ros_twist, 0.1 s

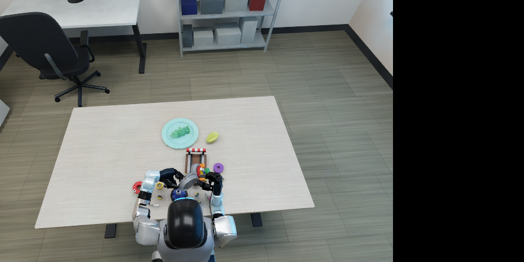R 244 -66 226, 2 93 37, 38 -35 86, 26, tips -54 66 112, -51 99 120, -62 49 36. L 223 35 200, -81 -57 15, 53 -81 -25, 16, tips 1 70 122, 1 95 129, 42 42 54. Camera -154 -32 1215, 56 -3 -83, -7 -100 -1

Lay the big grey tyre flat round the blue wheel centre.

right_twist: {linear: {x: 0.000, y: 0.000, z: 0.000}, angular: {x: 0.00, y: 0.00, z: 0.00}}
right_gripper: {position: 0.023}
right_thumb: {thumb_x: 0.000, thumb_y: 0.000, thumb_z: 0.000}
right_index: {index_x: 0.000, index_y: 0.000, index_z: 0.000}
right_middle: {middle_x: 0.000, middle_y: 0.000, middle_z: 0.000}
left_twist: {linear: {x: 0.000, y: 0.000, z: 0.000}, angular: {x: 0.00, y: 0.00, z: 0.00}}
left_gripper: {position: 0.000}
left_thumb: {thumb_x: 0.000, thumb_y: 0.000, thumb_z: 0.000}
left_index: {index_x: 0.000, index_y: 0.000, index_z: 0.000}
left_middle: {middle_x: 0.000, middle_y: 0.000, middle_z: 0.000}
